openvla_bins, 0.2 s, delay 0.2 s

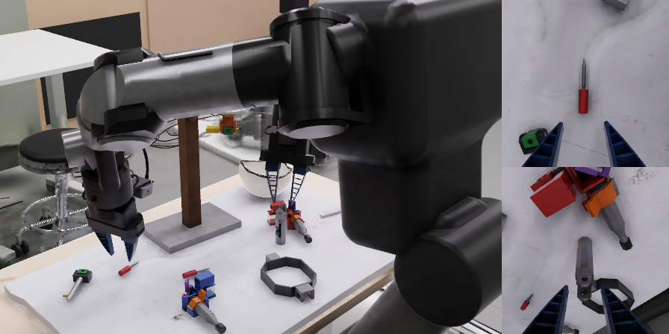R 72 70 1516, -11 99 4, 97 12 -22, 33. L -265 176 1384, 2 77 64, 91 25 -32, 39. Camera 768, 0 -92 -40

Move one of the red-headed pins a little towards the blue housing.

128 128 128 128 128 128 83 128 133 132 128 128 128 57
